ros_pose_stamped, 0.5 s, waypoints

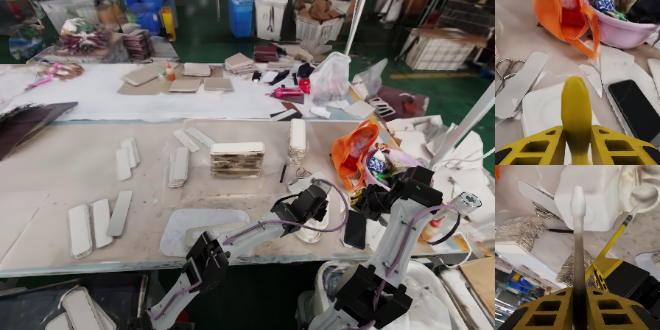R 365 -371 287, 56 28 -78, -78 49 -38, 9. L 415 -285 211, 68 -58 -45, -60 -79 11, 16. Camera -56 -38 879, 68 3 -73, 7 -100 2
right_pose: {position: {x: 0.3650, y: -0.3707, z: 0.2873}, orientation: {x: -0.505, y: 0.799, z: -0.034, w: 0.326}}
right_gripper: {position: 0.0086}
left_pose: {position: {x: 0.4152, y: -0.2845, z: 0.2106}, orientation: {x: 0.816, y: -0.242, z: 0.481, w: 0.212}}
left_gripper: {position: 0.0164}

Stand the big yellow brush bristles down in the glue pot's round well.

right_pose: {position: {x: 0.3650, y: -0.3707, z: 0.2872}, orientation: {x: -0.505, y: 0.798, z: -0.034, w: 0.326}}
right_gripper: {position: 0.0000}
left_pose: {position: {x: 0.4245, y: -0.2890, z: 0.1547}, orientation: {x: 0.852, y: -0.244, z: 0.410, w: 0.216}}
left_gripper: {position: 0.0000}
